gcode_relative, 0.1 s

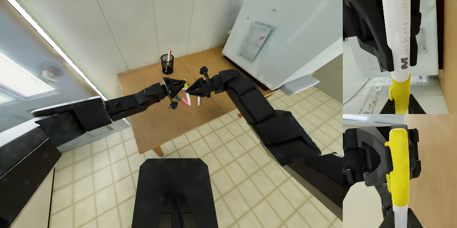R 527 -57 139, -5 94 -35, 14 -34 -93, 10. L 577 -37 143, 35 -93 13, 16 -7 -98, 11. Base. Camera 220 25 470, 50 -1 -87, -1 -100 0

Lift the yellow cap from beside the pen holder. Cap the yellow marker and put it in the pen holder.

T1 G91 G1 X-7.9 Y3.7 Z-0.9 A0.0 B0.2 C1.0 S0.3
T2 G91 G1 X10.7 Y4.2 Z1.6 A0.4 B-0.2 C1.2 S0.0
